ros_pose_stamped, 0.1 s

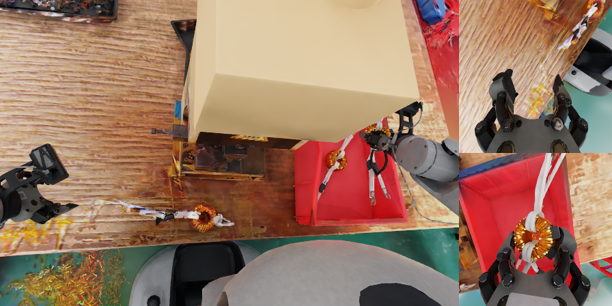R 392 -404 175, 50 -18 -85, -27 -96 4, 77. L 260 403 177, 31 -50 -81, -85 -53 1, 74. Camera 151 196 880, 26 -22 -94, -6 -97 22
right_pose: {position: {x: 0.3918, y: -0.4045, z: 0.1750}, orientation: {x: 0.954, y: -0.125, z: 0.268, w: 0.057}}
right_gripper: {position: 0.0774}
left_pose: {position: {x: 0.2595, y: 0.4031, z: 0.1767}, orientation: {x: 0.832, y: -0.460, z: 0.270, w: 0.153}}
left_gripper: {position: 0.0743}

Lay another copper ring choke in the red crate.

right_pose: {position: {x: 0.3876, y: -0.3761, z: 0.1724}, orientation: {x: 0.949, y: -0.135, z: 0.279, w: 0.053}}
right_gripper: {position: 0.0361}
left_pose: {position: {x: 0.2593, y: 0.4033, z: 0.1769}, orientation: {x: 0.832, y: -0.461, z: 0.269, w: 0.153}}
left_gripper: {position: 0.0747}
